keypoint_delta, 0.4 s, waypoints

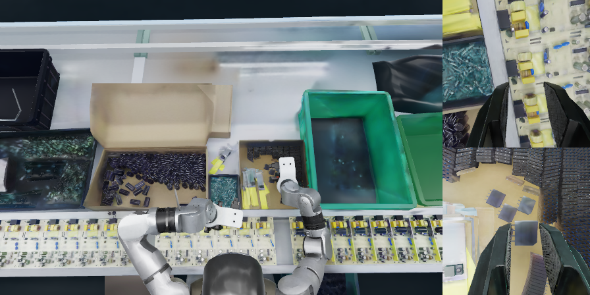R 202 932 296, 1 78 63, 100 -4 4, 22. L -6 867 123, 29 96 -3, -15 1 -99, 30. Camera 1006, -1 92 39, 100 1 0

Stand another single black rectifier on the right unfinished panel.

R499502479474467526462459544 L484473551503501510508497500
